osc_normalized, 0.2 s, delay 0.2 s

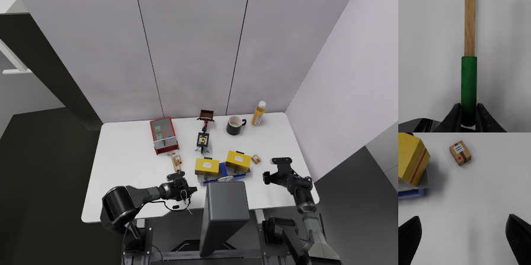R 212 -324 177, 52 2 -86, 3 -100 -1, 82. L 172 106 72, 17 6 -98, 24 -97 -2, 13. Camera -127 34 1072, 55 -3 -84, -5 -100 0

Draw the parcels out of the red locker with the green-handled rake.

[0.000, 0.000, 0.000, 0.000, 0.000, 0.000, -0.65, 0.000, 0.033, -0.009, 0.002, -0.005, 0.000, 1.00]
